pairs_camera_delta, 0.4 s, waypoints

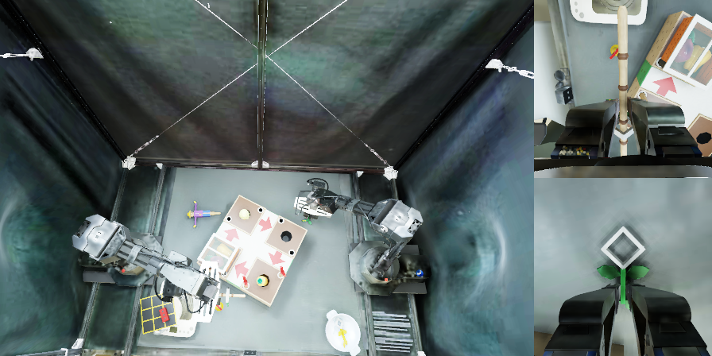R 178 165 1293, -2 44 90, 96 26 -10, 4. L -151 342 896, -1 43 90, 5 -90 43, 6. Camera 1244, 3 -43 -90

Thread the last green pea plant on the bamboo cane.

R: position x=-39 y=-31 z=-19 rotation rx=+12.2 ry=-12.2 rz=-7.1 grip=-4 | L: position x=+1 y=-22 z=-23 rotation rx=-1.8 ry=-4.8 rz=-10.7 grip=-6
